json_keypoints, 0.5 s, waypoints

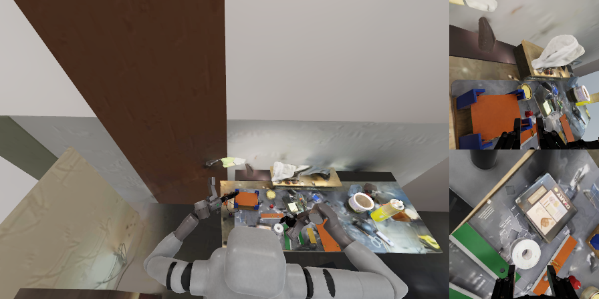R 299 -265 86, 4 41 -91, 70 64 32, 44. L 451 28 191, 59 -71 -38, -23 -60 77, 21. Camera -63 66 1197, 65 3 -76, 4 -100 -1
{"right": {"points": [294.9, -314.8, 194.9, 276.8, -285.9, 75.5, 321.9, -244.8, 95.9]}, "left": {"points": [380.0, 113.3, 236.1, 446.1, 15.4, 206.7, 455.7, 39.9, 175.2]}}

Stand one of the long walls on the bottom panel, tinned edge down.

{"right": {"points": [257.6, -302.9, 178.0, 247.0, -322.2, 55.0, 265.4, -255.6, 62.6]}, "left": {"points": [359.0, 87.3, 276.2, 430.6, -4.8, 241.1, 441.9, 24.0, 213.3]}}
